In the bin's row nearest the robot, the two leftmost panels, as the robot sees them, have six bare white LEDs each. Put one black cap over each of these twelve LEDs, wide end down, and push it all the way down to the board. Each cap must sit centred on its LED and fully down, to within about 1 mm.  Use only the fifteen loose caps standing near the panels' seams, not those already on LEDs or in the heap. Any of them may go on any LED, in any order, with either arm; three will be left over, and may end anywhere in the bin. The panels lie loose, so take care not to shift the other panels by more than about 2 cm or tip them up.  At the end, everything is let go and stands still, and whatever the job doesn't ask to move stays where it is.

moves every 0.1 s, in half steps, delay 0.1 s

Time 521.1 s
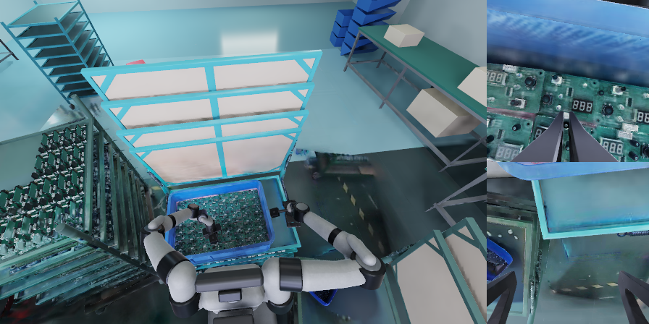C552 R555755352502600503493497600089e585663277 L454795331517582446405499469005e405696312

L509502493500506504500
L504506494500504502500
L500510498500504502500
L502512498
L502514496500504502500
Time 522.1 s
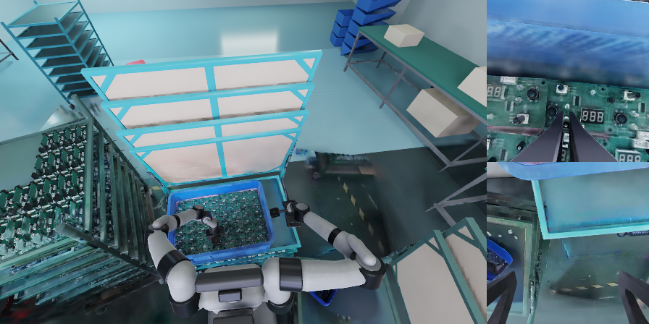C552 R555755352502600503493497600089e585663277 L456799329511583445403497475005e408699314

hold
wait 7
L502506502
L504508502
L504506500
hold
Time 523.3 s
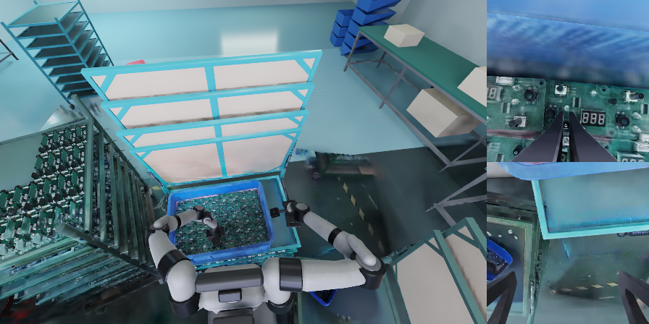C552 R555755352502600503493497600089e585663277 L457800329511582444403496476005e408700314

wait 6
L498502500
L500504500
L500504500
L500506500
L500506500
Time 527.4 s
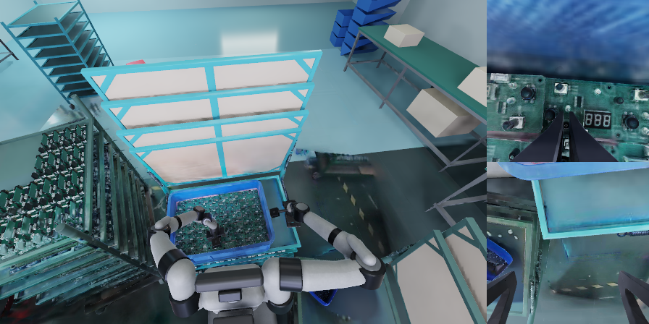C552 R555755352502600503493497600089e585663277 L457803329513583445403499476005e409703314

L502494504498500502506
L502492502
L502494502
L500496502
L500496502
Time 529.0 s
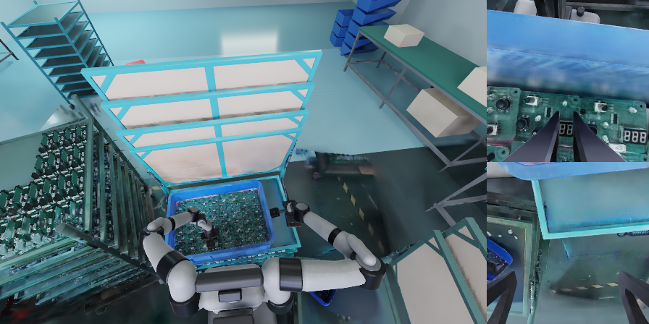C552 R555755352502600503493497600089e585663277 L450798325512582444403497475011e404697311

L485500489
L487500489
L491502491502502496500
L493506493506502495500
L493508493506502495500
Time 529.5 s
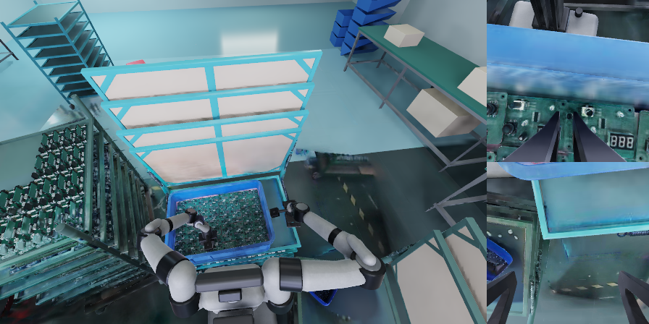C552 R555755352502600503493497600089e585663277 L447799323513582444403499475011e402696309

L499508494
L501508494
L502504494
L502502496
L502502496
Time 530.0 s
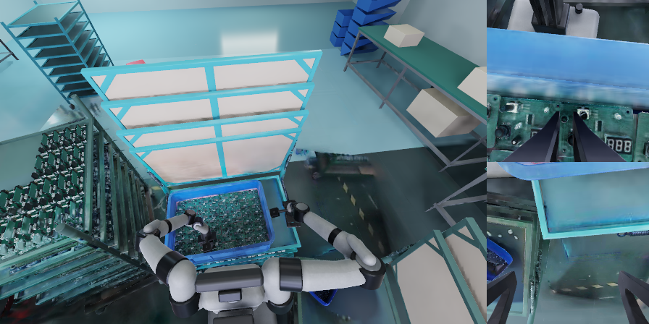C552 R555755352502600503493497600089e585663277 L446800322513583446403500476011e402696308

L500502496
L500502496
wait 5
L502502500
L504504502
L502506502
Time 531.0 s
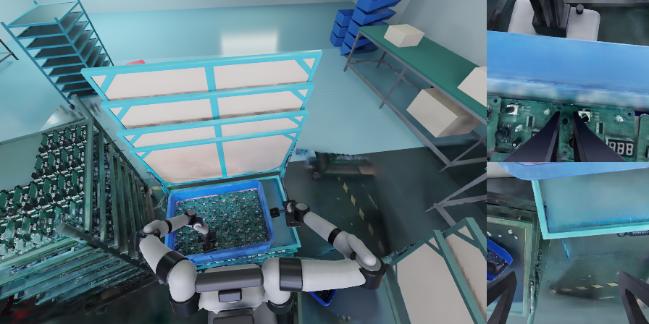C552 R555755352502600503493497600089e585663277 L446800322514583446403501476011e402697308

L502506502
L502508502
L502510504
L502506502
L502502502
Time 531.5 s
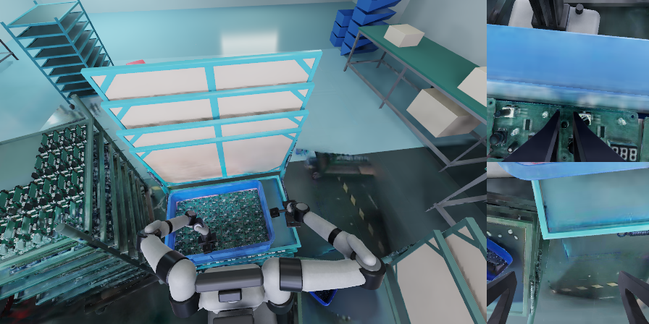C552 R555755352502600503493497600089e585663277 L446802321514583445403501476011e402698308

L502500504
L502500504
L502500502
L502500502
hold
hold
L502500502500500500494
L502500502500500500494
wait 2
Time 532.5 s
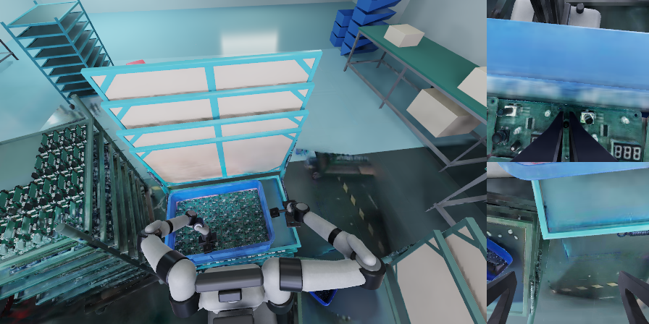C552 R555755352502600503493497600089e585663277 L447802322514583446403501476005e402698309

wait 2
L496492498500500502506
L494484496
L496484498
L492492501
L492500499
L494500498
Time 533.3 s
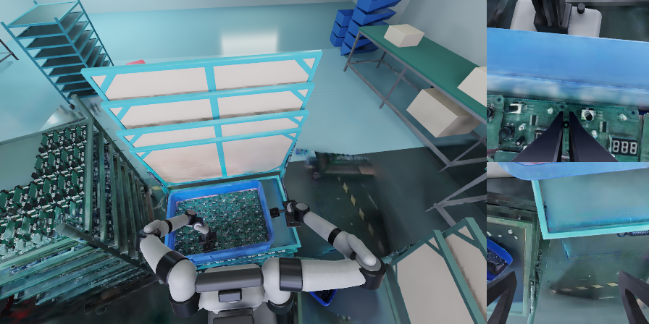C552 R555755352502600503493497600089e585663277 L447800322515583446403502476005e402697308

L496500498
L496500500
hold
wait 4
L500488500
L500476500
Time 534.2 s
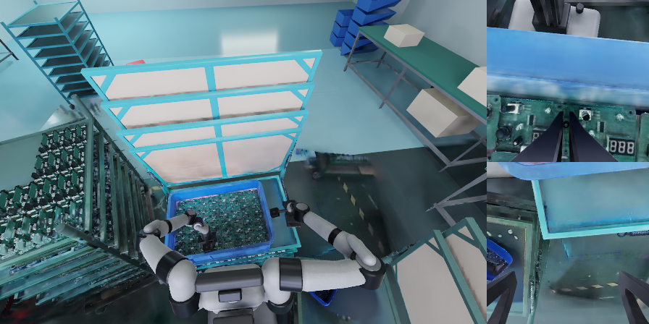C552 R555755352502600503493497600089e585663277 L447800322514583446403501476005e402697308

L515474509500496502500
L529482516500492502500
L539492515500492502500
L541500513
L535502511500496500500
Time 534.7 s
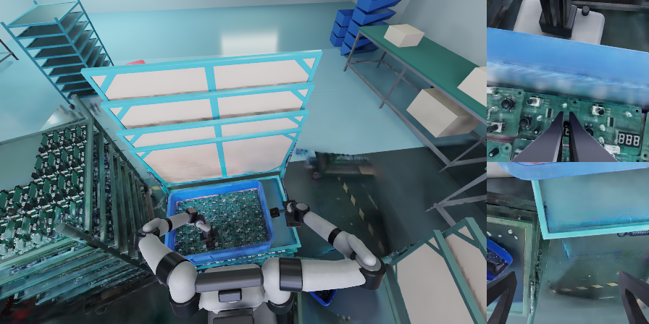C552 R555755352502600503493497600089e585663277 L451796324515583446404499471005e402694309

L527502510
L521502508498496500500
L518502505
L514508503
L510512505
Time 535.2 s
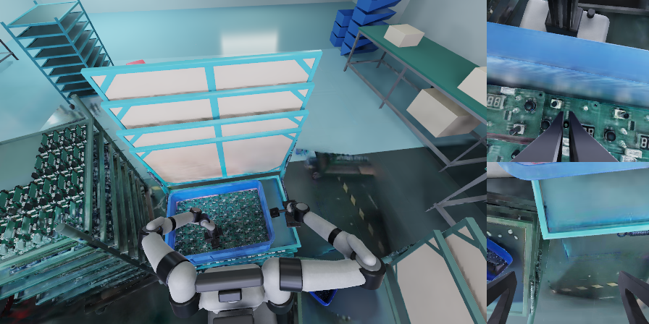C552 R555755352502600503493497600089e585663277 L456796325516582446405498469005e404695311

L510512505500498500500
L510512505
L508510503
L506512502
L504508502
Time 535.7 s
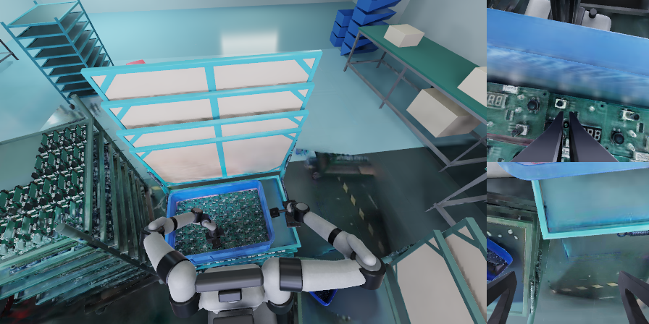C552 R555755352502600503493497600089e585663277 L457798326516582446405497468005e405697311

L504506502
L504502502
L504502502
L504502502
L504502502
L504502502
hold
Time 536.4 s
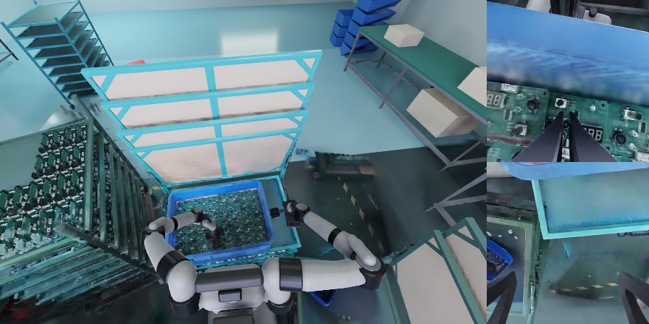C552 R555755352502600503493497600089e585663277 L457799326516582446405497468005e405698312

hold
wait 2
L500504500
L502508502
L502506500
hold
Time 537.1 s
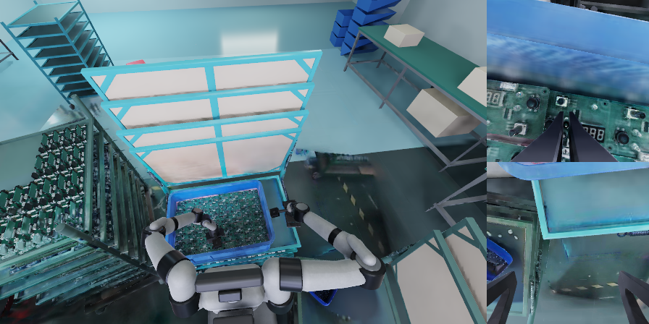C552 R555755352502600503493497600089e585663277 L457800327516583446405497468005e406698312

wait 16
L500502500
L500504498
L500504498
L500506498
L502508498
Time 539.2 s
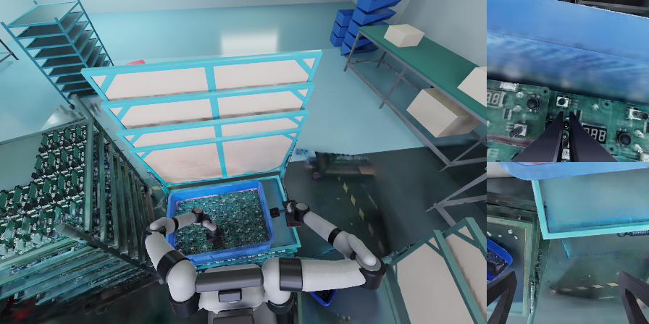C552 R555755352502600503493497600089e585663277 L458800327516583446405497468005e406699312

L502510500
L502512500
L502512500
L500510498
L496510498
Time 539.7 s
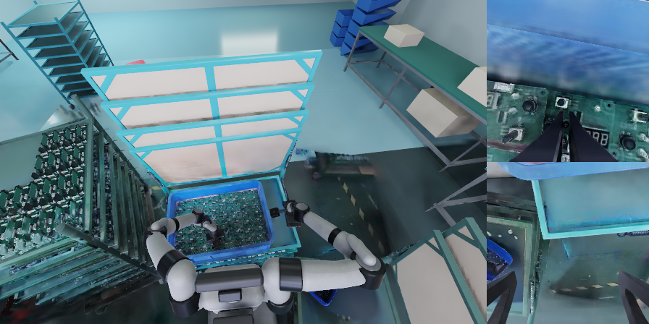C552 R555755352502600503493497600089e585663277 L457803326516583446405497468005e406700312

L496510498
L496508498
L498508498
L498508498
L498506498
L498506498
L498506498
L498506500
L498506500
L496508498
L494512496
L494512496
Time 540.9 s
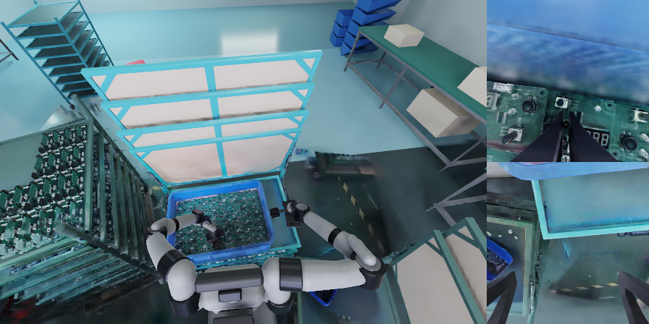C552 R555755352502600503493497600089e585663277 L457803326517582446405498469005e406701312

L492514495
L492514495
L492514495
L492514495
L492514495
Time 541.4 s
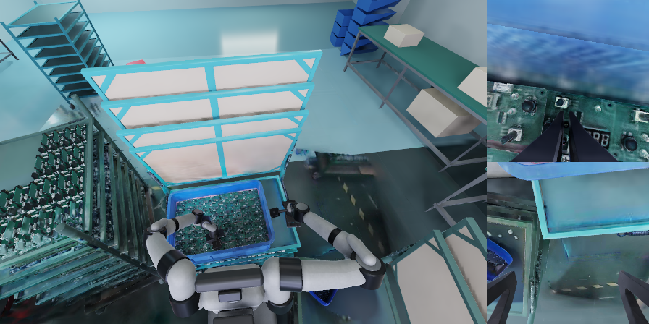C552 R555755352502600503493497600089e585663277 L457803326517583446405500469005e406701312

L492514495
L492514495
L492514495
L492514495
L492514495
L492514495
L498504500500498502514
L502494504500498504506
L502494502
L500494504
L500496502
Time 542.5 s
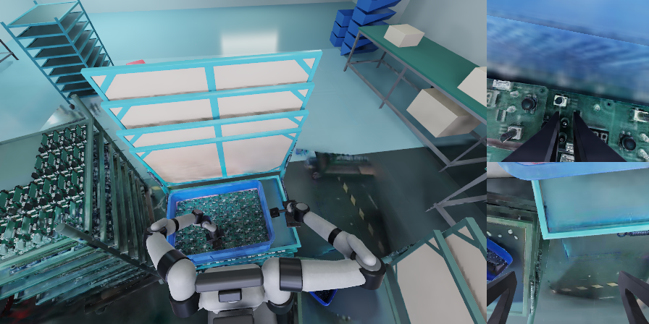C552 R555755352502600503493497600089e585663277 L457803326517583447406499467012e406701312

hold
hold
hold
L500486500
L500474500
L492458503502496500500
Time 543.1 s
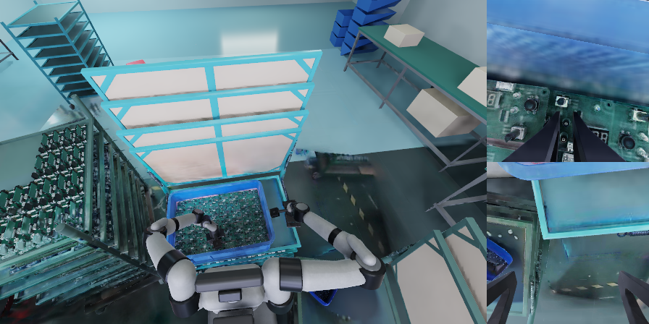C552 R555755352502600503493497600089e585663277 L458801326517583446405498468011e406699312

L477452506504492502500
L449462508506490504500
L429478512508488505500
L433490508506488502500
L433496508506490502500
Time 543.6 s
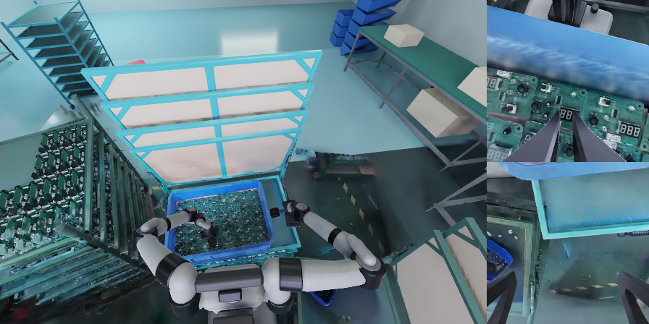C552 R555755352502600503493497600089e585663277 L450793328519585450408498462011e401691307

L431498512506490501500
L424498516508488501500
L418500515508486503500
L425498514508488501500
L429498512506488499500
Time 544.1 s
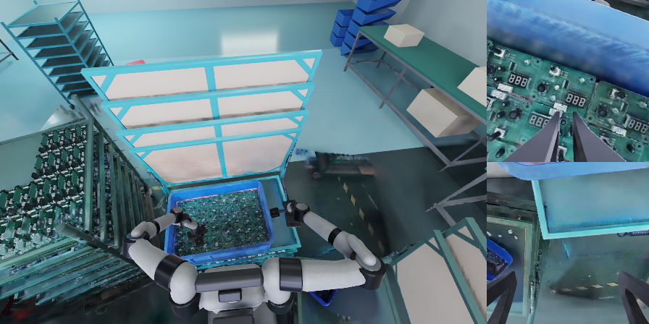C552 R555755352502600503493497600089e585663277 L433793330521587456411498454011e396688301

L435506509506488501500
L448512504504490500500
L462510501504492500500
L468508503504494500500
L474506502
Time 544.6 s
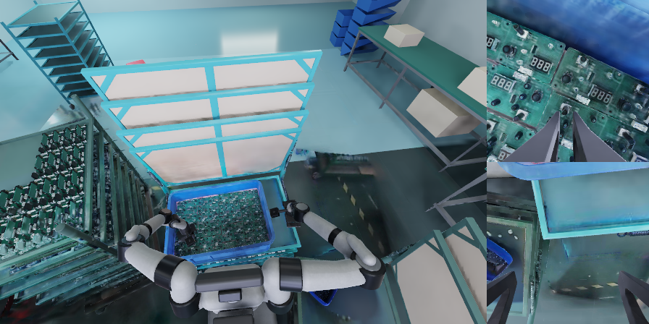C552 R555755352502600503493497600089e585663277 L420794332523590462415499447011e393688298

L484510501502496498500
L494514499
L494516499
L494514501
L500512500500498498500
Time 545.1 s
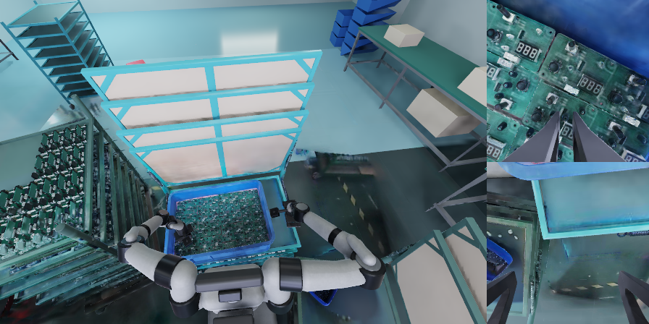C552 R555755352502600503493497600089e585663277 L416797333524590464417500445011e393689298

L504512500
L500514500
L500510502
L502506500
hold
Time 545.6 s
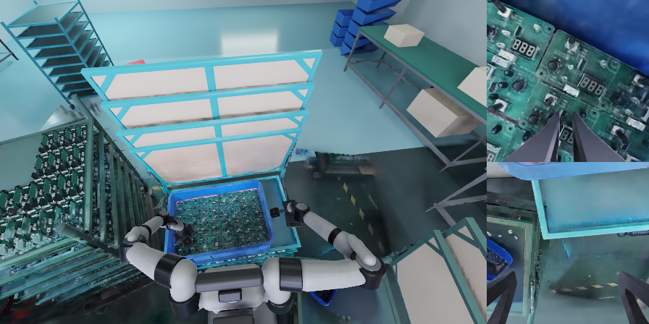C552 R555755352502600503493497600089e585663277 L416799332524590464417500444011e393691299

hold
hold
hold
hold
hold
hold
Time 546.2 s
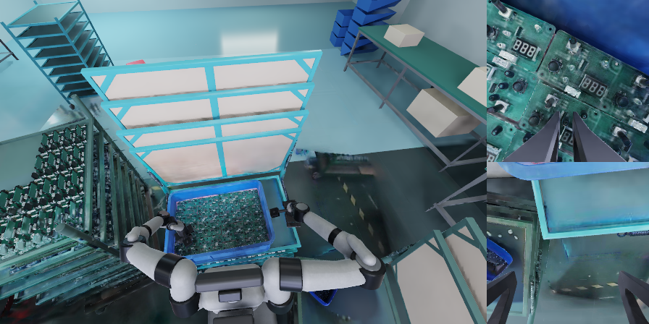C552 R555755352502600503493497600089e585663277 L417799332525590464417500444011e393691299

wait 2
L498502502
L500504502
L502506500
L502506498
L500508500
L500508500
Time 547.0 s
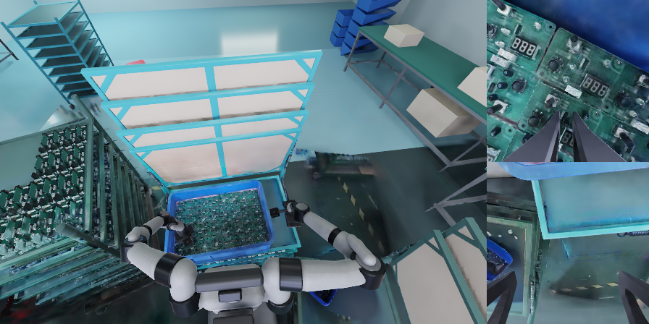C552 R555755352502600503493497600089e585663277 L417800333525590464417500444011e393692299

L502506500
hold
hold
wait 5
L500500500500500500494
L500500500500500500494
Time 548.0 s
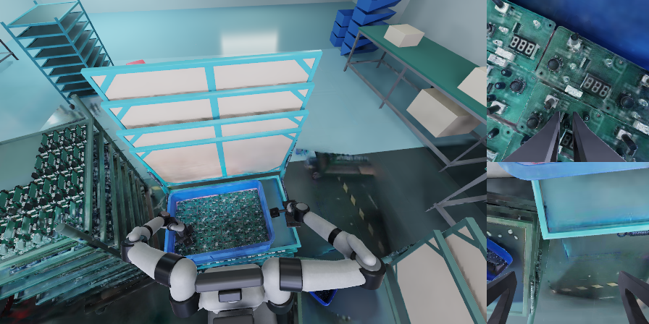C552 R555755352502600503493497600089e585663277 L417801333525590464417501444009e394693299

hold
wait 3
L498492498500500500506
L498482496
L498484496
L496488500
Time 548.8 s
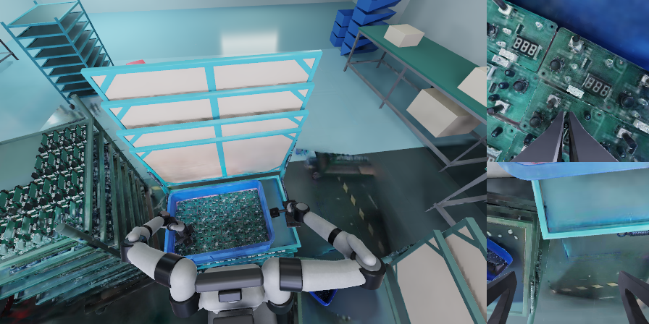C552 R555755352502600503493497600089e585663277 L417800333525590465417501444005e393692299

L496498496
L498498496
L498498496
L498498496
L498498496
hold
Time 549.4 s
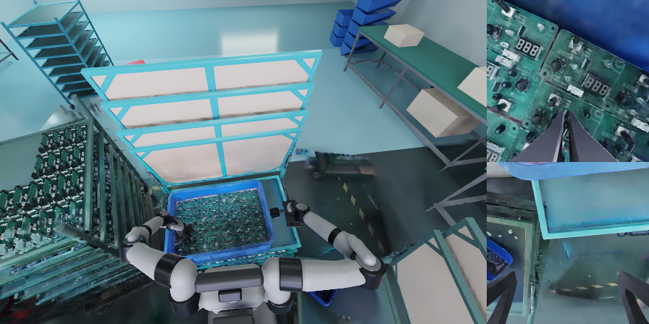C552 R555755352502600503493497600089e585663277 L417799333525590465417501444005e393691299

hold
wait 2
L500488500
L500474500
L523456494
L543448486
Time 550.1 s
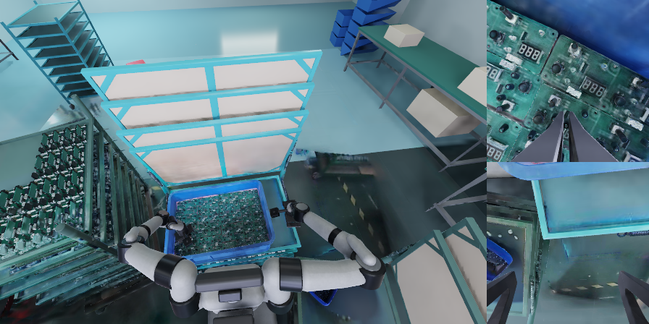C552 R555755352502600503493497600089e585663277 L418796332525590464417501444005e393689298

L562462479500502502500
L562480483
L564492477
L558504479498500502500
L546512484
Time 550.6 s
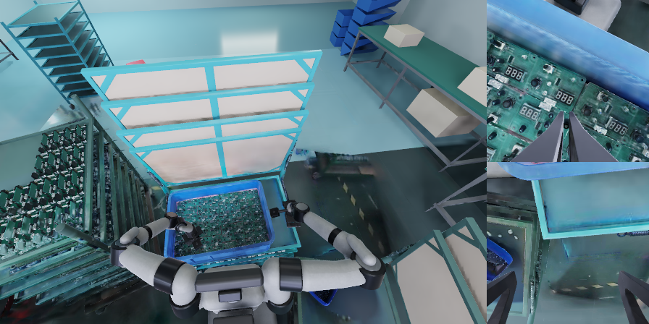C552 R555755352502600503493497600089e585663277 L433790327524590464417499444005e392682294

L537516489
L535514489
L527512492
L517516493
L510520499
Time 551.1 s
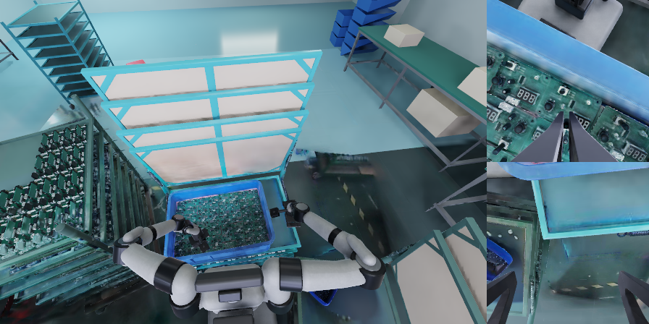C552 R555755352502600503493497600089e585663277 L439792324522590463417498444005e393683296

L508520499
L506518501
L506516502
L506512501
L504512502
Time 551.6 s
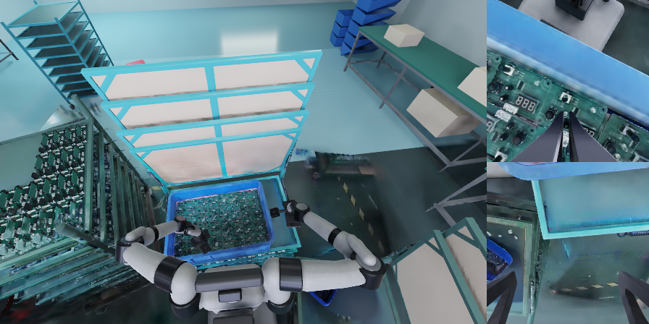C552 R555755352502600503493497600089e585663277 L441795323523590462417498444005e394685297

L504514504
L504514502
L504510502
L504506502
L502504502
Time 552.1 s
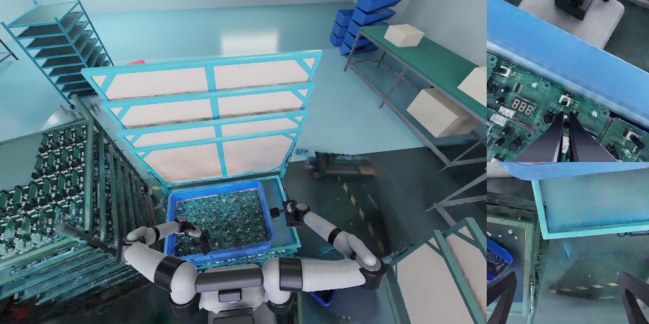C552 R555755352502600503493497600089e585663277 L441797323523590462417497444005e394686298

L504504502
L504504502
hold
hold
hold
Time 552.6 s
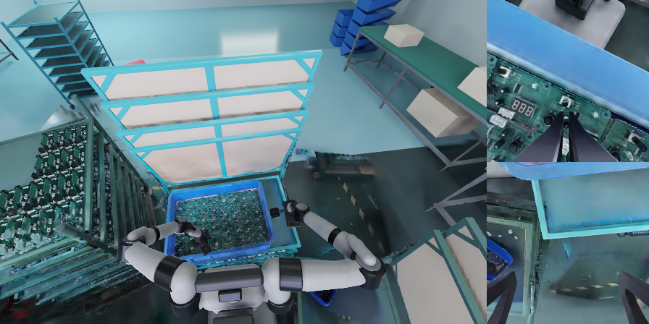C552 R555755352502600503493497600089e585663277 L441798323523590462417498444005e394687298

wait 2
L500502502
L502506504
L502504504
L504502502
L502500502
hold
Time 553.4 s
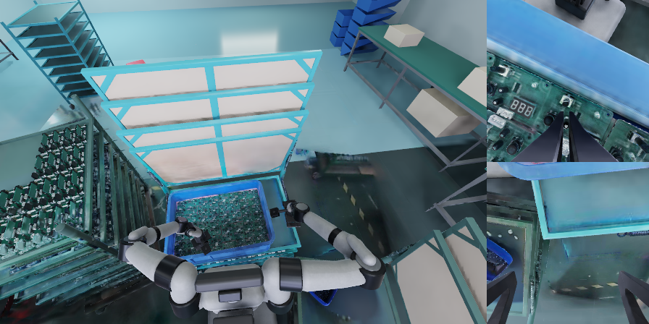C552 R555755352502600503493497600089e585663277 L441799323523590462417498444005e394688299

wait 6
L500502500
L500504500
L500506500
L500508500
L500510500
L500510498
L500510498
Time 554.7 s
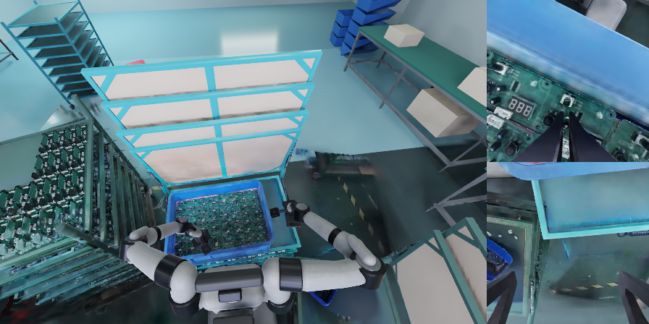C552 R555755352502600503493497600089e585663277 L441801324523590462417498444005e394689299

L498510498
L496510496
L497506494
L497506494
L496506496
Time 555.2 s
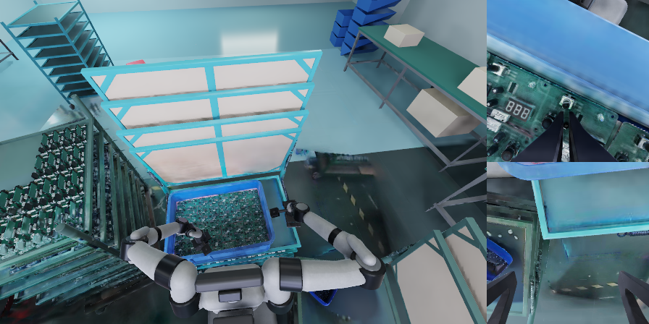C552 R555755352502600503493497600089e585663277 L441802323523590463417498444005e395690299

L496506496
L496506496
L496504496
L496504496
L496504496
L496506496
L498504496
L497506494
L495508494
L494508496
L495510494
L494510496
L494510496
L494510496
